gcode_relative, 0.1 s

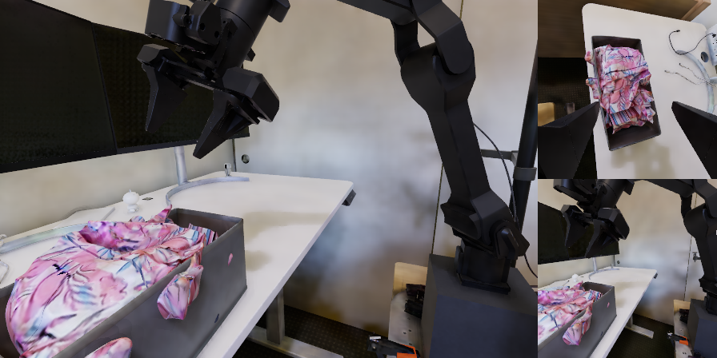R 379 287 270, 34 43 -84, 94 -14 31, 85. Camera 144 519 288, 43 -87 -23, -90 -44 -3

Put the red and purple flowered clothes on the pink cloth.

M2
